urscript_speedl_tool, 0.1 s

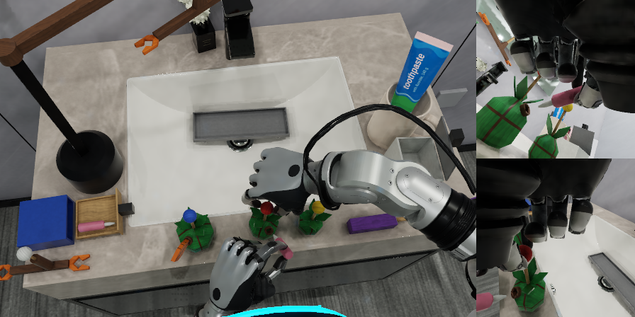R 43 567 196, -3 100 -8, 93 0 -36, 18, tips -8 -82 147, -10 -115 145, 6 -80 107, 19 -83 99, 33 -86 91. L 69 588 135, 88 13 46, -19 -79 58, 13, tips -4 81 144, -7 110 143, 7 78 106, 19 80 98, 33 85 91. Camera 669, 0 90 44, 100 0 0

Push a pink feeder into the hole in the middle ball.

speedl(in_tool([0.000, 0.000, 0.000, 0.00, 0.00, 0.00]), a=5) # right
rq_move(250) # right
set_thumb([0.000, 0.000, 0.000]) # right
set_index([0.000, 0.000, 0.000]) # right
set_middle([0.000, 0.000, 0.000]) # right
set_ring([0.000, 0.000, 0.000]) # right
set_little([0.000, 0.000, 0.000]) # right
speedl(in_tool([0.000, -0.003, -0.003, 0.00, 0.00, 0.00]), a=5) # left
rq_move(255) # left
set_thumb([0.000, 0.000, 0.000]) # left
set_index([0.000, 0.000, 0.000]) # left
set_middle([0.000, 0.000, 0.000]) # left
set_ring([0.000, 0.000, 0.000]) # left
set_little([0.000, 0.000, 0.000]) # left
